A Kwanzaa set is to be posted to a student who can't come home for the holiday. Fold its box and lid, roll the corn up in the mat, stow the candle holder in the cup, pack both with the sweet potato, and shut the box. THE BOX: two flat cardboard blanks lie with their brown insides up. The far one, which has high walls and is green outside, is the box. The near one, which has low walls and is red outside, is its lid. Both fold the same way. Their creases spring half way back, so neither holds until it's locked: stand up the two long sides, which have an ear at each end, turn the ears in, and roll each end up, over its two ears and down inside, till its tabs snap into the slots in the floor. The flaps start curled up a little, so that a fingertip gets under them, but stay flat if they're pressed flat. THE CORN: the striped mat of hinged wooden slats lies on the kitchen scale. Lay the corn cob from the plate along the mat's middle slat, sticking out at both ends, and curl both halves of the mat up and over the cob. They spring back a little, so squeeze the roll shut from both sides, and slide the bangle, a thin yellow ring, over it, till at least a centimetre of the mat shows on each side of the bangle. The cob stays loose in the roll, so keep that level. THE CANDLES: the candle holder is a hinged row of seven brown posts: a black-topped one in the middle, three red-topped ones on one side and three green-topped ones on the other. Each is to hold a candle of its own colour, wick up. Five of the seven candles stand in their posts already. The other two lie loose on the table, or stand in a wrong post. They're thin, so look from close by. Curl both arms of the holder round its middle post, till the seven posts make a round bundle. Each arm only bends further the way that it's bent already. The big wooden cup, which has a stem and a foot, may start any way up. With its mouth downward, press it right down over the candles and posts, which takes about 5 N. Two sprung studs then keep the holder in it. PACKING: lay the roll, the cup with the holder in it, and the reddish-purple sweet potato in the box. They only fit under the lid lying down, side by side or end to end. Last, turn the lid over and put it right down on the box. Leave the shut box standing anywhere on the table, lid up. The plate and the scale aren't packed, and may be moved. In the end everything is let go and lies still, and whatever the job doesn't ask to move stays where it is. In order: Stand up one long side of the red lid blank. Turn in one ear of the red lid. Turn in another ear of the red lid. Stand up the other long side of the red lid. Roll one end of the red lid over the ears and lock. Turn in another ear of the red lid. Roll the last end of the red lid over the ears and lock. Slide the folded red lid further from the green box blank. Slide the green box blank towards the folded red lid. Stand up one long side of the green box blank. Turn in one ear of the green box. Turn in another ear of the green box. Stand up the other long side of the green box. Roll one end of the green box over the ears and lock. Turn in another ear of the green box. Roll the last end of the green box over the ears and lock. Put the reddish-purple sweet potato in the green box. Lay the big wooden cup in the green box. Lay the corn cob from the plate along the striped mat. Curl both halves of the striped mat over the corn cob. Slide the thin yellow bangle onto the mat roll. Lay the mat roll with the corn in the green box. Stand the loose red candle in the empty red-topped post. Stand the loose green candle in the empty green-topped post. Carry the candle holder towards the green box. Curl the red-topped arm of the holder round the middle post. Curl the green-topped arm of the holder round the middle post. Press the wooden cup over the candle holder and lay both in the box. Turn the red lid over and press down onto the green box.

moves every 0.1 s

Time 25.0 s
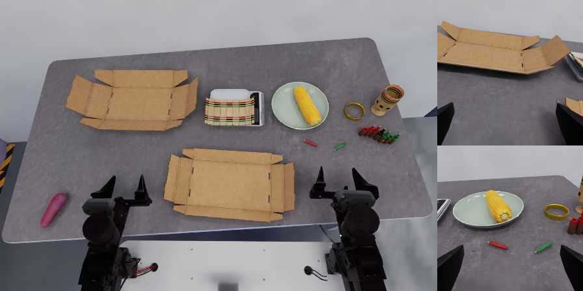C565 R580688313504522597600503495088 L426688311506522597599486497088

R490502503496504506500 L508502503492501501489
R480504507491509511500 L516505505485502503489
R477500508491514515500 L519502508483501504482
R480497509493517516500 L518501508483500504488
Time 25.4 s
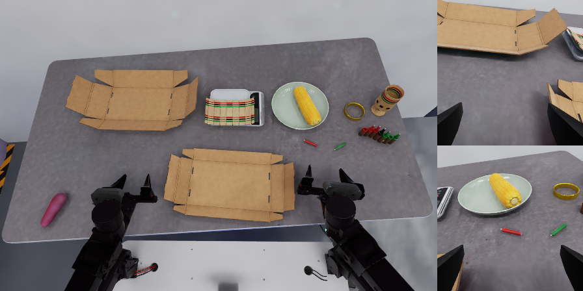C565 R571691315508536593599511487088 L432691313509542590599489496071

R480498509492517517495 L518502508482500503482
R478500508491517517495 L518505507481501503487
R477503507491516517494 L519507506480501504482
R477506506490515516500 L519507506480501504488
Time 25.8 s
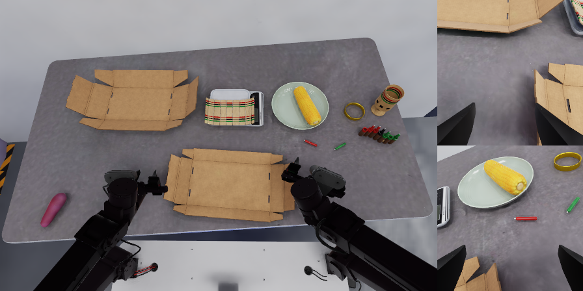C565 R561691318516551585591525467084 L440692316509563577600492496049

R477505506489515516500 L519506505480501504482
R477505505489515515500 L519507505480502504487
R476507504488514515495 L520507504480502504482
R476507504488514515495 L520508503479503504487
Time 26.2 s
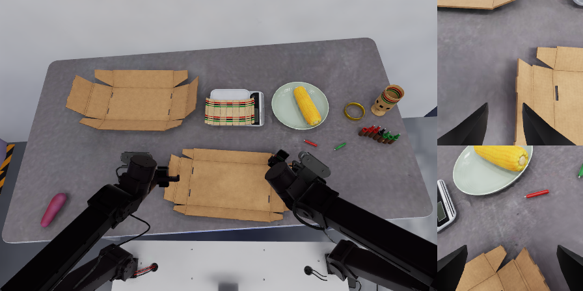C565 R551693321519565573578535448081 L448694319507581558600495495027

R476507504488514515495 L520507503479502505482
R476507503488514514500 L520507502479503505487
R475507503487513513495 L520507502479503504482
R475507503487513513500 L519508502479502504488
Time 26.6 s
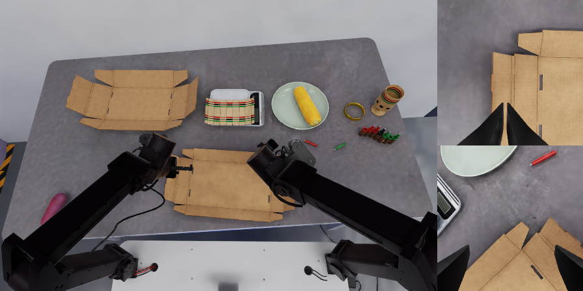C565 R540694323516579559562539432077 L456697322505594535600498493002

R476507503487513513500 L511506499486501503500
R477507503487514513500 L503504496493501502500
R476507503487514513495 L500501497
R476507503487513513495
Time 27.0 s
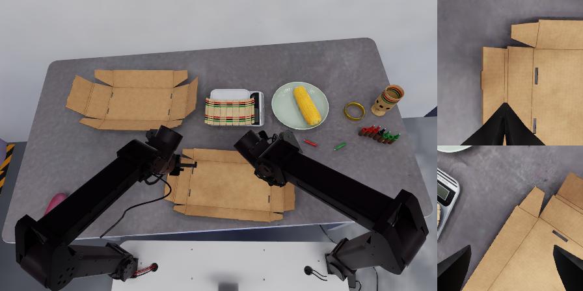C565 R529696326509589545543537418074 L457698321504596527600498492000

R476507503486513513495
R476506503486513513500
R476507502486513512500
R476507502486513512500
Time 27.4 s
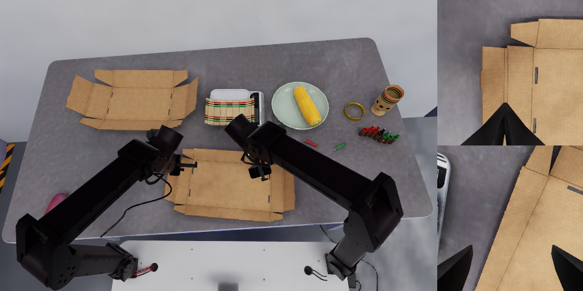C565 R519697329498595530523530407072 L457698321503597526600499492000

R476507502486513512495
R476507502486513512495
R478507502486513511495
R481507501488511509500
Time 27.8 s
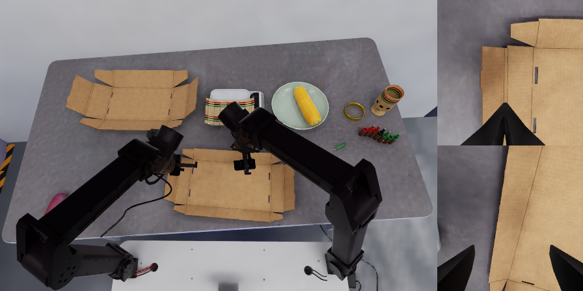C565 R508698331485597517505518402068 L457698321503597526600499492000

R486506499490509507500
R493505497493506504500
R495505498493505503500
R494505499494505502500
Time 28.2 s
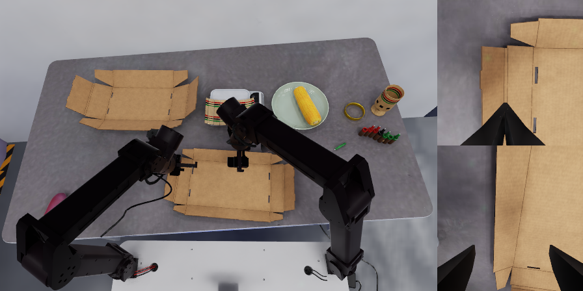C565 R504698332479597512498512401067 L457698321503597526600499492000

R493506499494505502500
R494506498494504502500
R495506498494504502500
R495506499494504502500
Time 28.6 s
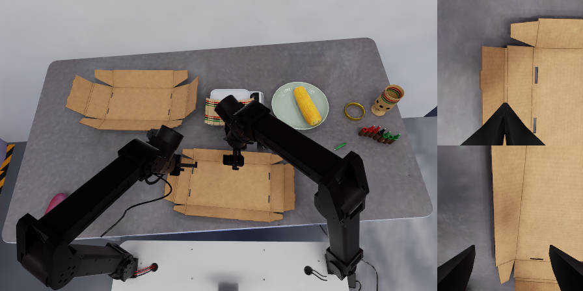C565 R501698333475596509493507400067 L457698321503597526600499492000

R496505499494504502500
R499505497495503500500
R501505496496502499500
R502505496497501498500
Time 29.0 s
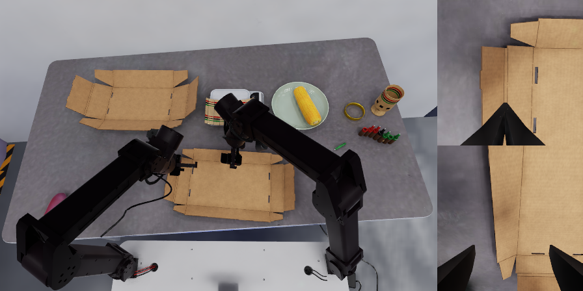C565 R499698333472596507490504401067 L457698321503597526600499492000

R502505496497501498500
R502505496497501498500
R503505496498501498500
R502504497
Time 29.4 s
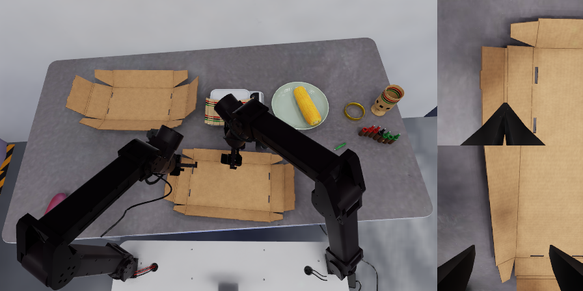C565 R500699333473596505490502401067 L457698321503597526600499492000

R501502498
hold
hold
hold
hold
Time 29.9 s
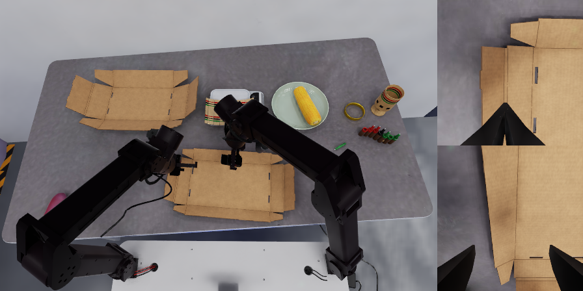C565 R500699332474596505489502401067 L457698321503597526600499492000

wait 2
R500515502
R500529504
R500538507
R500528507
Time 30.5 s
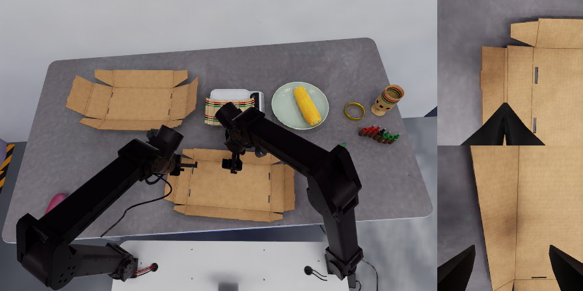C565 R501710332475597504489501401067 L457698321503597526600499492000

R499527506
R498531505
R499525504
R499510503
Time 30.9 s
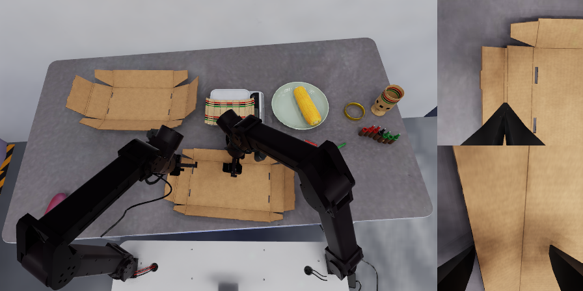C565 R501719333475597504489501401067 L457698321503597526600499492000

R499500503
R499500502501499501481
R499500502501499501481
R500500502501499500473
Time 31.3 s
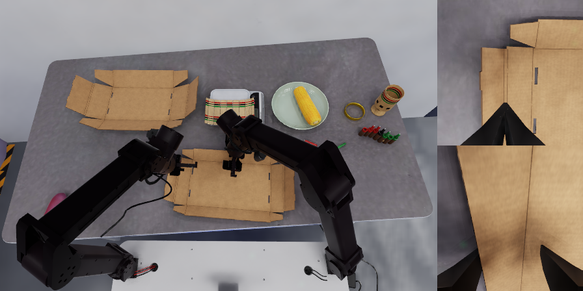C565 R500719333474596505489502401047 L457698321503597526600499492000

R500500501500499500482
R500501499499499500474
R500501498499500500482
R500501498500500500479
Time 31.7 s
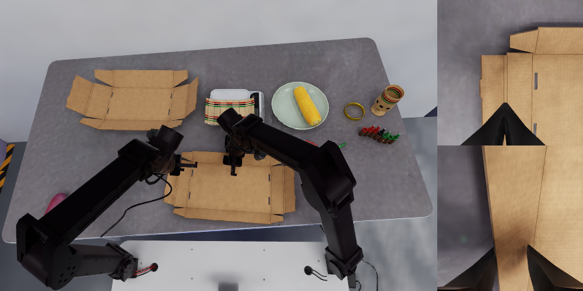C565 R500718334473596505490502401027 L457698321503597526600499492000

R501503498500500499483
R501502498500499499482
R501501499500499499483
R501500498500499498477 L509498512500497500500
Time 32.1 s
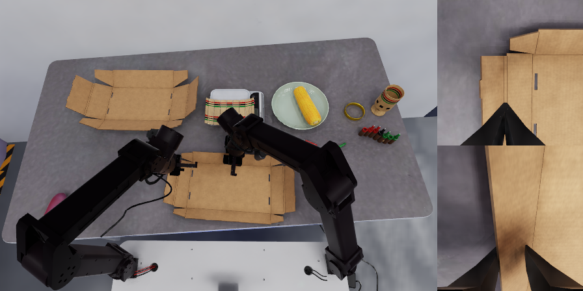C565 R500717333472596505489502401022 L458698322503597526600499492000

R501499498500500498478 L518497524500494500500
R501499499500500498480 L523497530500492500500
R501500499500500499482 L516498521500494500500
R502499499501500499483 L506500508500496500500
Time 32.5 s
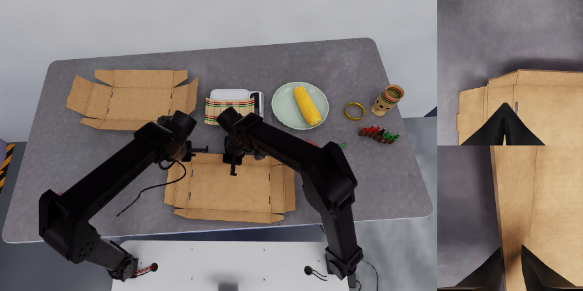C565 R500716333472596504489501401016 L465697331502596526600498498000

R502497499501500499485
R502495498501500498486
R502494499501500498489
R504494504502500498492
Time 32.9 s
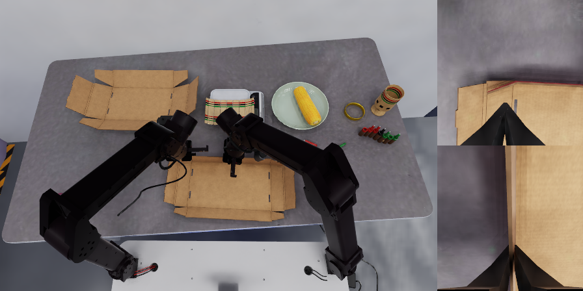C565 R500715331472596502491500400003 L465697331502596526600498500000

R506494509
R510493518502498499500
R512495523501497499500
R512497521501497499498
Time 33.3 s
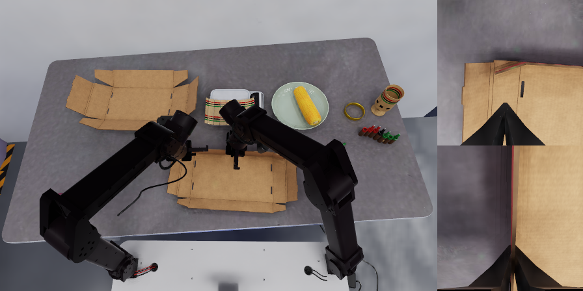C565 R503713338473596504493502400002 L465697331502596526600498500000

R509498515500497499498
R507497512500497500498
R507498511
R506498509500498500498
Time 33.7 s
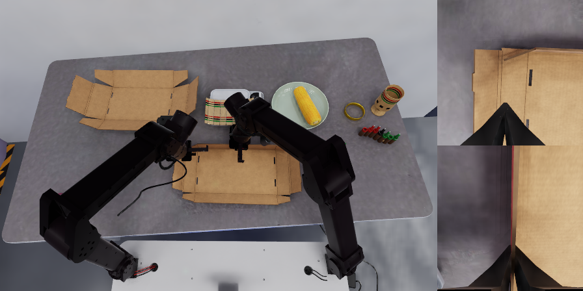C565 R505713342473596503495502400002 L465697331501596526600498500000

R504498508
R504498507
R504501503
R502504500
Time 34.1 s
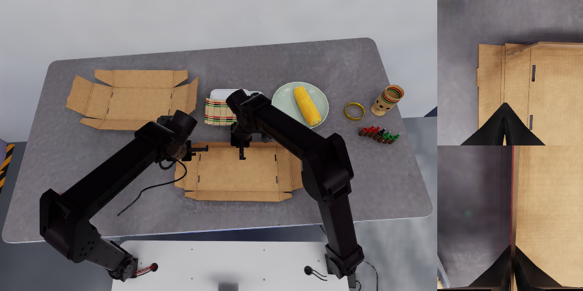C565 R506714344473596502497501400002 L465697331501596526600498500000

R501504500
hold
hold
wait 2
R501500501 L502506514497501501500
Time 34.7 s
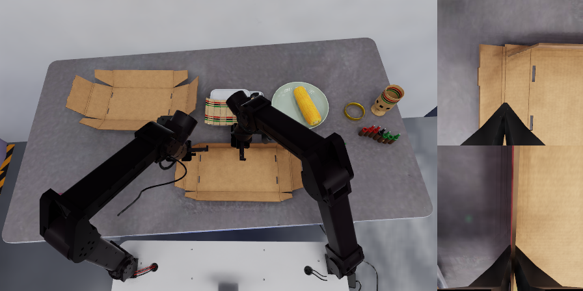C565 R506715344473596502497502400002 L465697331501596526600498500000

R501501501 L504512527495501501500
R501502500 L505515535494501500500
R501502500 L504507521496501499500
R501502500 L504509520496502499500
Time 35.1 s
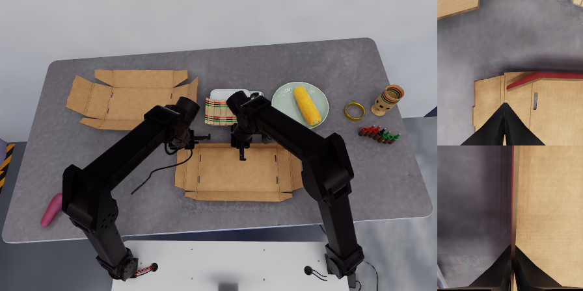C565 R506715344473596503497502400002 L465702341500598520600500501000

R501502500 L505512526495502499500
R501502500 L505517529495502499500
R501502500 L504520514496501499500
L505522502
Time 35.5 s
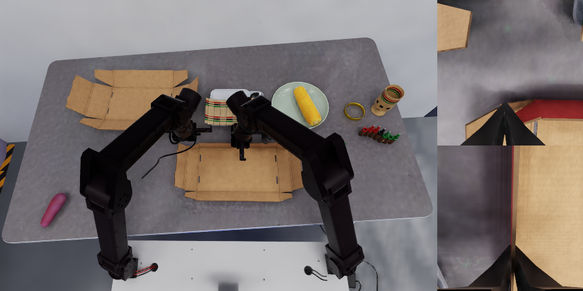C565 R506715344473596503497502400002 L466709349500599514600500500000

L505515488
L505507479
L509498477
L511496480
